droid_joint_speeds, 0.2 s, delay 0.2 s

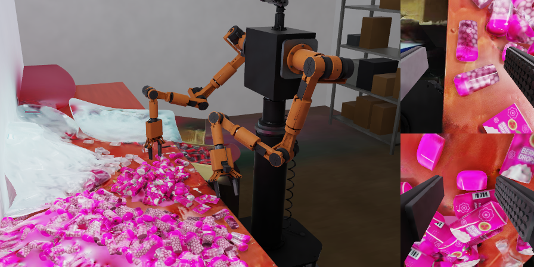R joints 132 -74 -103 -69 22 108 70, 476 -351 53, 0 0 -100, -90 -43 -1, 50. L joints -96 -104 150 -94 27 135 -138, 331 247 97, 3 53 -85, 100 1 4, 72. Camera 948 1616 910, -32 -88 -34, -94 34 0

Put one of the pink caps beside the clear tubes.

[-0.05, -0.01, -0.02, 0.13, -0.01, -0.18, -0.03, 0.28, 0.00, 0.00, 0.00, 0.00, 0.00, 0.00, 0.00, 0.00]
